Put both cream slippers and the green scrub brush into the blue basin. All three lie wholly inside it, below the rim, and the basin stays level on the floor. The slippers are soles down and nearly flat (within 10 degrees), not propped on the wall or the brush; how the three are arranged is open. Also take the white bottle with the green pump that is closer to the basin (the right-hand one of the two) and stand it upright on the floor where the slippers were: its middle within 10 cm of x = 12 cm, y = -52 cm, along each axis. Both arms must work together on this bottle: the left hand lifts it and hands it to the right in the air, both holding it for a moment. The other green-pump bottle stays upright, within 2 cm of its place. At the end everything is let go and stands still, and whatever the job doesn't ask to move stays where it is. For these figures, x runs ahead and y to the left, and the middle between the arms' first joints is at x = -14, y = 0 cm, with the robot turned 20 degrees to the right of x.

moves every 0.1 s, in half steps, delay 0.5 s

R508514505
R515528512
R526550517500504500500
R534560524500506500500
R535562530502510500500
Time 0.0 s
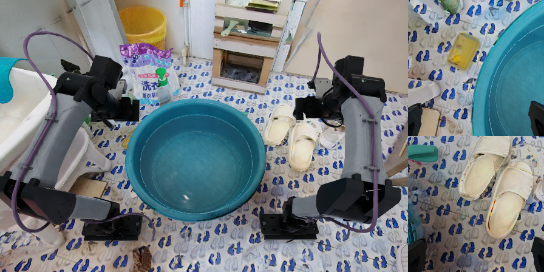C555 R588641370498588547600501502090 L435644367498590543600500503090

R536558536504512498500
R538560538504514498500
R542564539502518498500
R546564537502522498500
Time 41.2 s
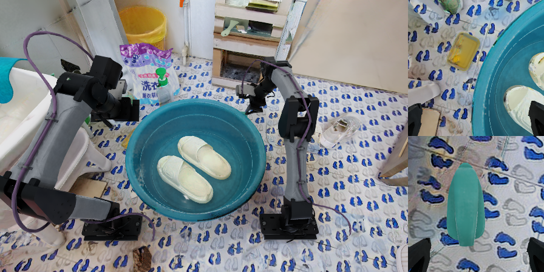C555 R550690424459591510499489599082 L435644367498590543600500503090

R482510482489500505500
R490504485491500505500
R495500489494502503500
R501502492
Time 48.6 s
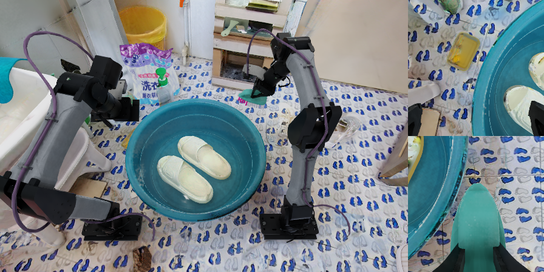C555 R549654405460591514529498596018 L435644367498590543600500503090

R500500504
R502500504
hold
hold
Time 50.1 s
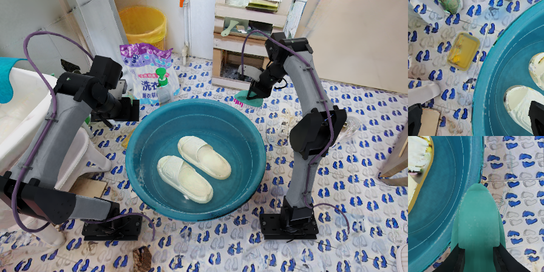C555 R542650397460590516531497595018 L435644367498590543600500503090

R442546481500530502490
R451558492502532502490
R459570503504530502490
R464576512506528503490
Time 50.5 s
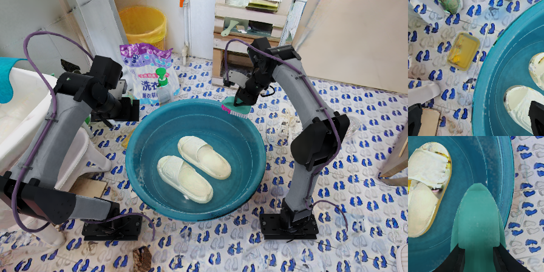C555 R531649389461590517535497593018 L435644367498590543600500503090

R468576517508526503490
R470576519509524505490
R471574521509520505490
R474574519509518505490
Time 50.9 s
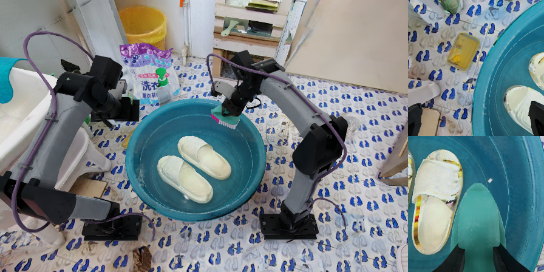C555 R521656383463591518545500589018 L435644367498590543600500503090

R476574519511514505490
R478576518509510505490
R482560516508506505490
R484552516508504503490
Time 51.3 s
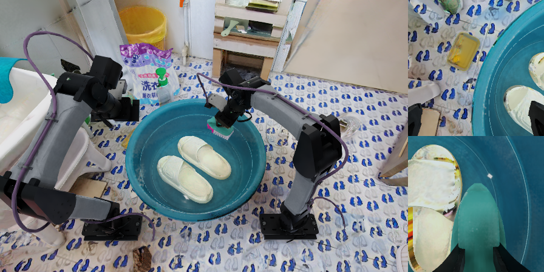C555 R516672381468592521556501583018 L435644367498590543600500503090

R484552514506502503490
R487560509
R491562505
R492554503
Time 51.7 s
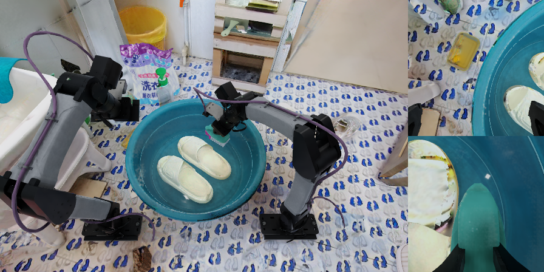C555 R515683382468591524561500579018 L435644367498590543600500503090

R492542503
R492538503
R494540501
R496546500
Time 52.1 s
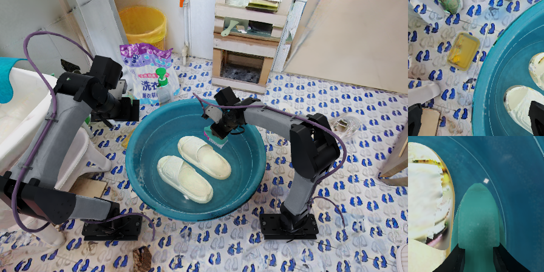C555 R513687383466590527562499579018 L435644367498590543600500503090

R498550498
R498546498
R498538498
R498532498
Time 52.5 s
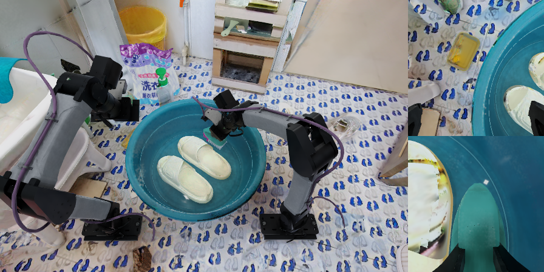C555 R513690383466590528562499579018 L435644367498590543600500503090

R498528498
R498530498
R498530496
R498530496
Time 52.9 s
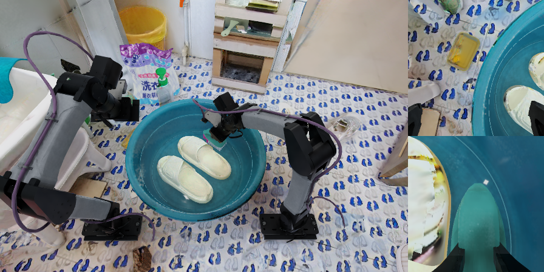C555 R513693384466590528562499579019 L435644367498590543600500503090

R500526496
R500514498
hold
hold
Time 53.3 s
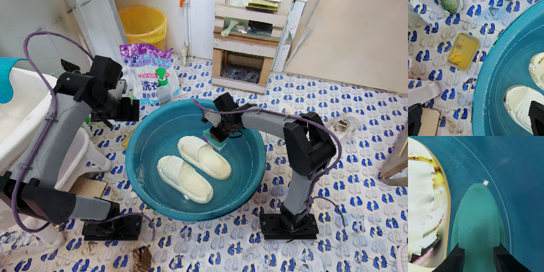C555 R512693384465589528562499579019 L435644367498590543600500503090

hold
hold
hold
R500500498500500500524 L505500513500500500479
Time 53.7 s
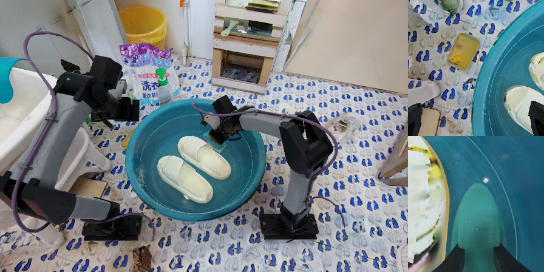C555 R512697383467590527562499579019 L435644367498590543600500503090

R500500498500500500524 L509502525500500500478
R500480498500500500520 L517502546504502498488
R502462498 L521500561510504499500
R502434498 L526494569518506498500
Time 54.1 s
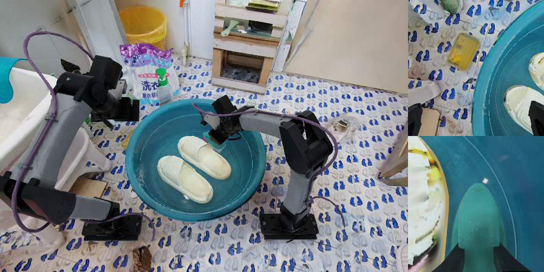C555 R512697383467590528562499579019 L435644367498590543600500503090

R498406502 L530490574525508497500
R494386501504500502500 L532488576530512497500
R494382497506502505500 L531490578530512497500
R495390491513504513500 L531498578530514499500
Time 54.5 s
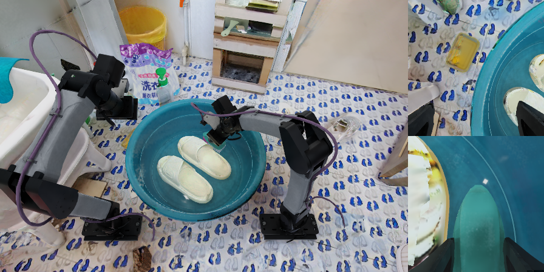C555 R512697383467590527562499579041 L436645370498591542600501503069

R497398490519508524500 L531498580532514500500
R495404493527510531500 L533500580532516498500
R490408499532510538500 L535496582534516498500
R481410508537510542500 L537492585535516496500
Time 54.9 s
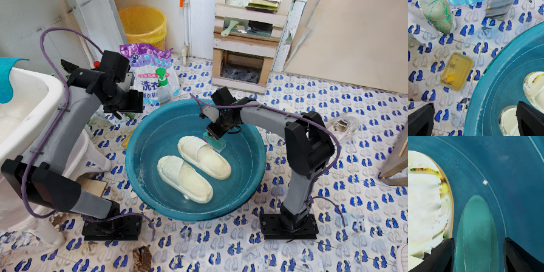C555 R511688385466590528562499579041 L439645378500587549600499501069

R477410511539510545500 L537492583535518496500
R474404515543510547500 L539492583535518496500
R474396519545510549500 L537492583534516498500
R475390521547512550500 L535494582532514498500
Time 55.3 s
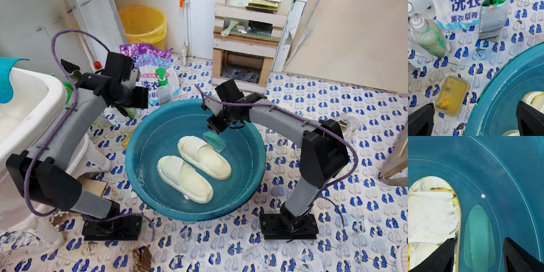C555 R510672384458582538565497576041 L443646389504579561600499495069

R477388522547512550500 L533494580530514497500
R484406518536510538500 L528492559525512497500
R488410517532510534500 L522494551519508496500
R490414515529508529500 L519494542512506497500
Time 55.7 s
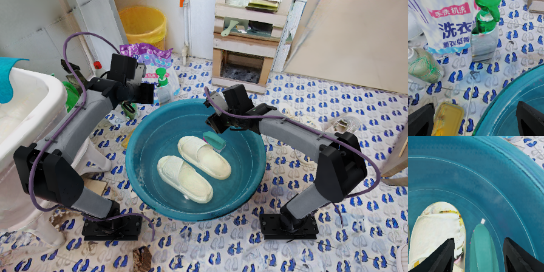C555 R508664383446567552568498573041 L447647400509570571599499488069

R493420509527508527500 L518498540510506499500
R495426508525508525500 L516498536508506499500
R497432506522506523500 L514486534510504497500
R499438506520506518500 L513478532510504497500
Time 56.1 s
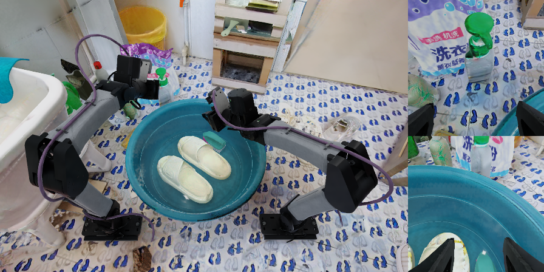C555 R505656384439548563571499570041 L450649408512563577599500484069

R502442504516506516500 L513478530510504497500
R502444502516506516500 L513484528510504497500
R504446502514504516500 L511488525508504497500
R504452502515504514500 L511488523508504497500
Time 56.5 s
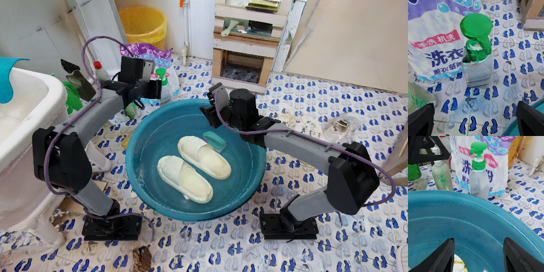C555 R503648385436534569573499568041 L451652413513562577599500483069

R506458501511504511500 L510486521508504497500
R506464499509504509500 L510484517508504499500
R506468499509502507500 L508480515508504499500
R506468499509502507500 L508480515508504499500
